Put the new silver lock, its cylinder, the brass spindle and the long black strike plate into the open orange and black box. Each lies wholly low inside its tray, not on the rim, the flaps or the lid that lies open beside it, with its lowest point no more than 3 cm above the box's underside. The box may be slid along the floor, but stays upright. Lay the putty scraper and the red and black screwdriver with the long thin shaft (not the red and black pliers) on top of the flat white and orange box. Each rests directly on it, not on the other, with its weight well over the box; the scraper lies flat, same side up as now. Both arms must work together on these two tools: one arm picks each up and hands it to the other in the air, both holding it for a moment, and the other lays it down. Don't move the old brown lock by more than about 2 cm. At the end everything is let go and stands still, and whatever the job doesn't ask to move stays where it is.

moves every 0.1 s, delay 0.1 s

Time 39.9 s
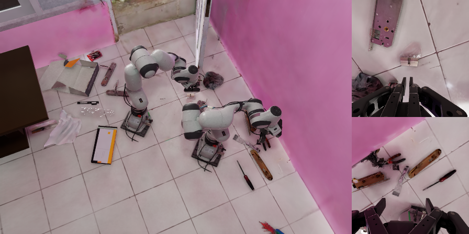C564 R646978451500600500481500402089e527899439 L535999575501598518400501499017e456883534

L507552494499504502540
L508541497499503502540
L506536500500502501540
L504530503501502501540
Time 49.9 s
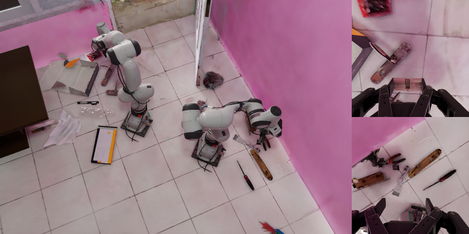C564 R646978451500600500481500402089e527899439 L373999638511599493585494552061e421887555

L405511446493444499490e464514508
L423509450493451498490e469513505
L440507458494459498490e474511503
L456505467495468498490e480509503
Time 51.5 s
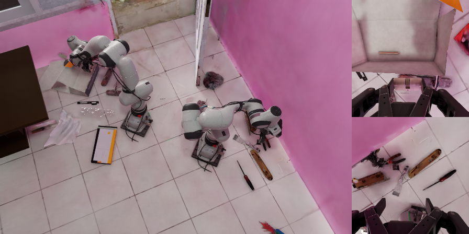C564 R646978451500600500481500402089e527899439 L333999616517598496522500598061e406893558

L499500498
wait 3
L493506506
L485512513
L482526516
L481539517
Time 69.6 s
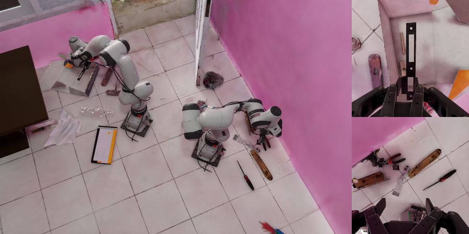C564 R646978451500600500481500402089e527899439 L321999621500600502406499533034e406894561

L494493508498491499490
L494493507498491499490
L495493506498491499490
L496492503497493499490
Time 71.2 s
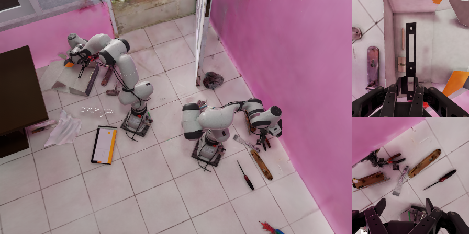C564 R646978451500600500481500402089e527899439 L319999625500600500402500522034e405896564

L501499499
hold
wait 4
L501501499
L501501499
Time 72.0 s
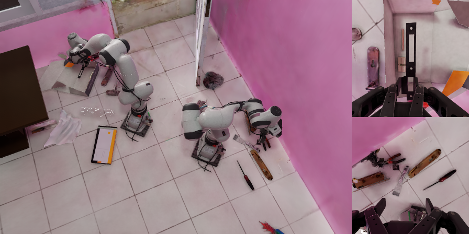C564 R646978451500600500481500402089e527899439 L319999625500600500403500522034e405896564

L501501499
L501501499
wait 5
L492506506
L483512512
L480526515
L476540517
L478544518
L481551518
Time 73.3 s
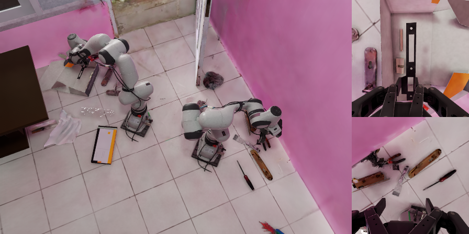C564 R646978451500600500481500402089e527899439 L317999625500600498402500522034e403899566

L485553516
L487551515503501500490
L488539513503501500490
L488534513503501500490
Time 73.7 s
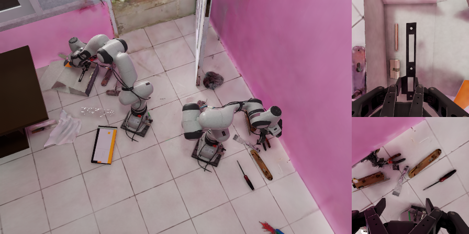C564 R646978451500600500481500402089e527899439 L316999626500600497402501521034e399905572

L489529513504501500490
L490527513504502500490
L490526512504502500490
L490524511504501500490
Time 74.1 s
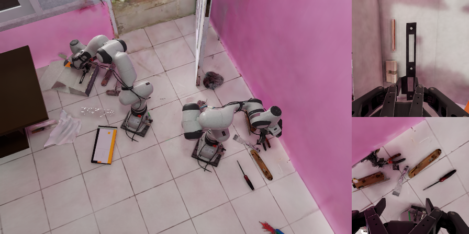C564 R646978451500600500481500402089e527899439 L315999626500600497402501521034e397909575

L490522512504501500490
L491520512504501500490
L491519512504501500490
L491519511504501500490
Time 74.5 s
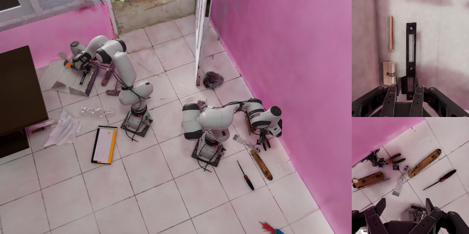C564 R646978451500600500481500402089e527899439 L315999626500600497402501521034e396911576

L491518511504501500490
L491516511504501500490
L491513511504501500490
L491511511504501500490
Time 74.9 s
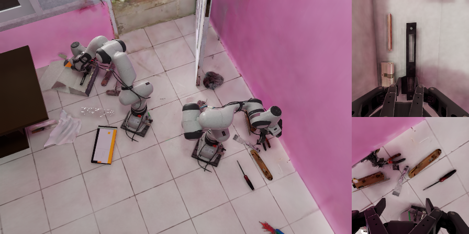C564 R646978451500600500481500402089e527899439 L315999626500600497402501521034e396912577

L492510511504502500490
L493509508503501500490
L495507505
L497504503
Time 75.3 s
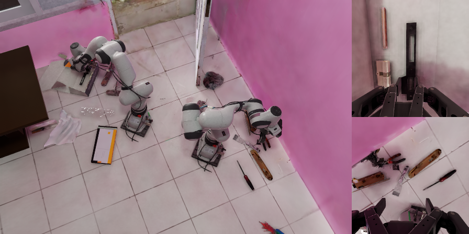C564 R646978451500600500481500402089e527899439 L314999628500600499402500522034e394914577

L499501502
hold
L501498500
L502498499
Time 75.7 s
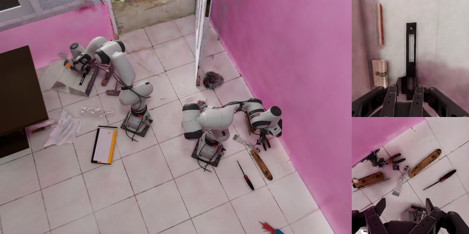C564 R646978451500600500481500402089e527899439 L312999629500600500403500522034e394916578

L502498498
L502498498
L502498498
L502498498
L502498498
L502498498
L502498498
L502498498
L502499498
L502499498
L502499498
L502499498
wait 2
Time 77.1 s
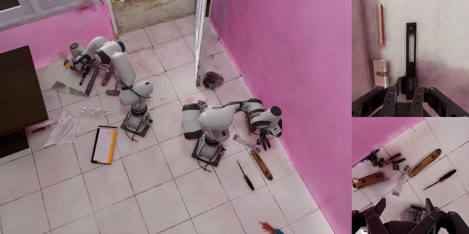C564 R646978451500600500481500402089e527899439 L313999629500600500402500522034e394915578

hold
hold
hold
L500500501500500500532
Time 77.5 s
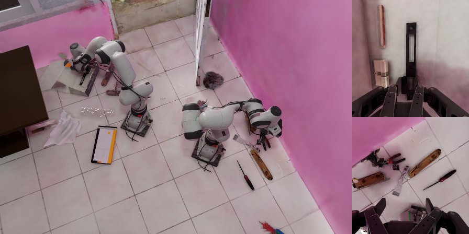C564 R646978451500600500481500402089e527899439 L313999629500600500402500522034e394915577

L500500501500500500532
L500500501500500500532
L500500501500500500525
L500486500500500500516
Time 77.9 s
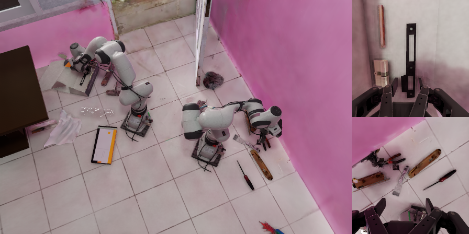C564 R646978451500600500481500402089e527899439 L313999629500600500402500522050e394915577

L500471500500500500507
L500448499
L502431497
L506420495498501499500
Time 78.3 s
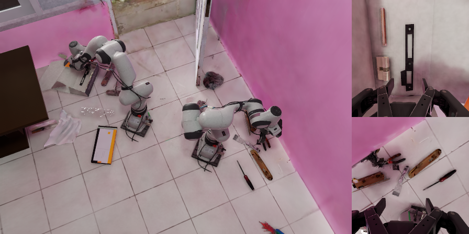C564 R646978451500600500481500402089e527899439 L312999630500600502402499522067e395913576

L509416493497502499500
L523434490497506500500
L534453487497509500500
L544470486497512500500
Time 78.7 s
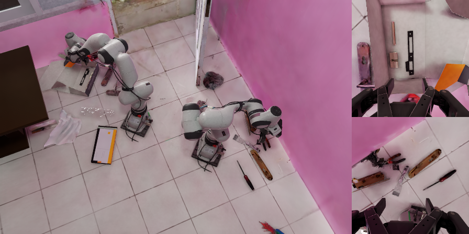C564 R646978451500600500481500402089e527899439 L314999631500600502404499527067e402901568

L535485486497510500500
L537493486498512500500
L538497485498515501500
L543499486498518501500
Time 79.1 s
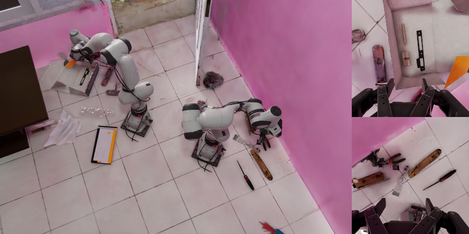C564 R646978451500600500481500402089e527899439 L326999629502600501407501536067e409894562

L533499490499515502500
L534498491500515503500
L536498491501516503500
L541498491501518503500
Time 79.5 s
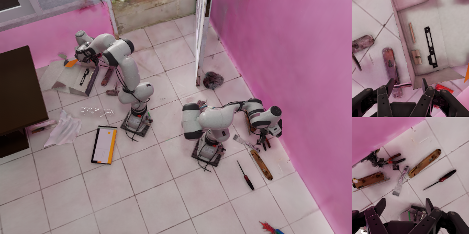C564 R646978451500600500481500402089e527899439 L338999626503600499413503549066e413890556

L533497493501515503500
L534497493501516503500
L535497493501517503500
L540497492501518503500
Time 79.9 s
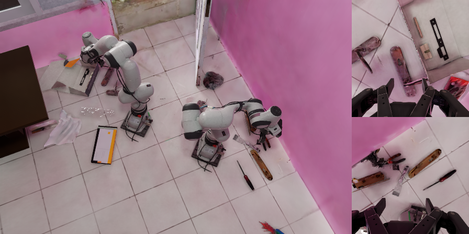C564 R646978451500600500481500402089e527899439 L350999623503600499421503561066e418886550

L531497494501515503500
L533496494501515503500
L534496494501516503500
L539496494501518503500
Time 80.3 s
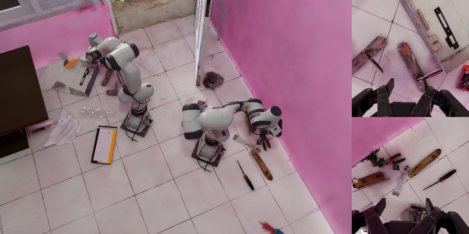C564 R646978451500600500481500402089e527899439 L362999621503600499430503572066e421883544

L530496496502515503500
L531496496502515503500
L533496495502516503500
L538496495502518503500
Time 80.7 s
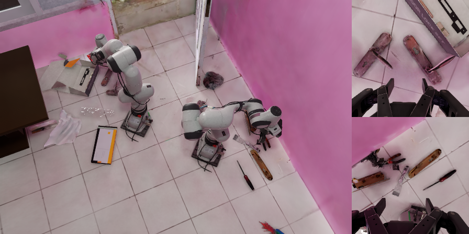C564 R646978451500600500481500402089e527899439 L372999619503600498440503580066e424882539

L529496497502515503500
L531496497502516503500
L532496496502517503500
L538496496502518503500
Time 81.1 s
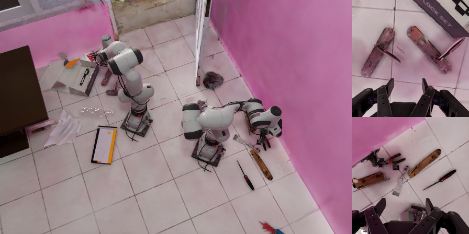C564 R646978451500600500481500402089e527899439 L385999616503600498454503589066e428881532

L529496498502514503500
L530495498503515503500
L532495498503516503500
L537496498503518503500
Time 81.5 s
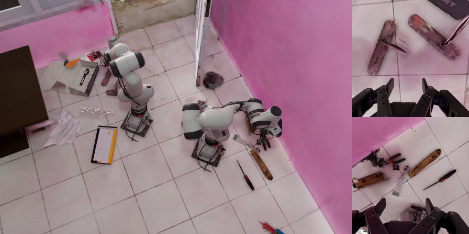C564 R646978451500600500481500402089e527899439 L397999614503600498467503595066e430880527

L529496499502515503500
L530495499502515503500
L532495499503516503500
L538496499503518503500
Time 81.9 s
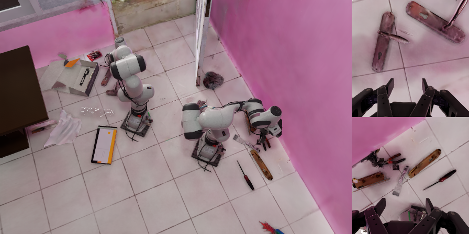C564 R646978451500600500481500402089e527899439 L408999612503600498482503598066e432880521

L530496500503515503500
L531495501503515502500
L533495501503516502500
L540496501503518501500
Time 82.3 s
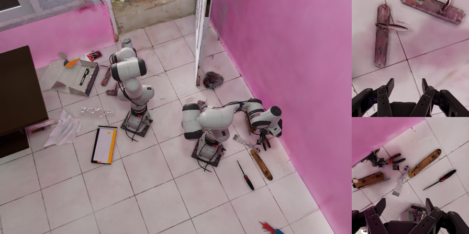C564 R646978451500600500481500402089e527899439 L420999609501600498497502600066e434880517

L532496502503514501500
L535496502503514501500
L538495502503515500500
L545496501503517500500
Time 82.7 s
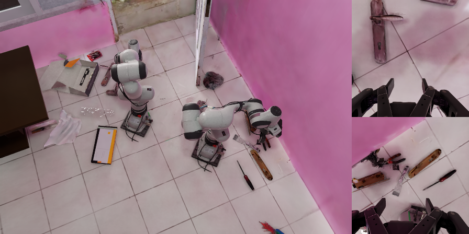C564 R646978451500600500481500402089e527899439 L429999608500600498510502599066e434881514

L536496503503513499500
L538496502502514499500
L539496502502515499500
L546496502502517499500
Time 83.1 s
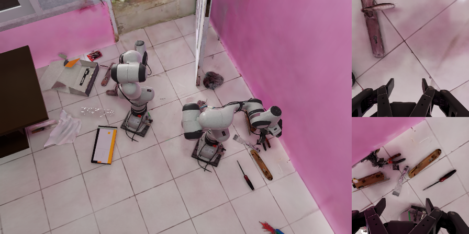C564 R646978451500600500481500402089e527899439 L441999605500600498526502596066e434881511

L538496503502513499500
L539496501502514499500
L541496499502515499500
L546496496502517499500
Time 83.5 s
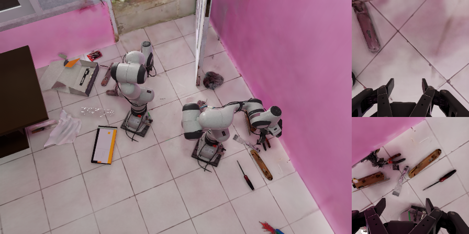C564 R646978451500600500481500402089e527899439 L453999603499600498540502592066e434881511

L538496498502513499500
L539496496502514499500
L540497493502515499500
L544497491502516499500
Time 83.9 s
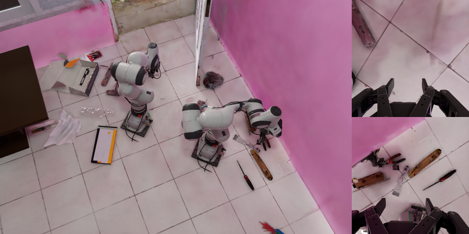C564 R646978451500600500481500402089e527899439 L464999600499600498553502585066e433881511

L538497493502513499500
L534496493502512498500
L529496495502511498500
L527496495502510498500
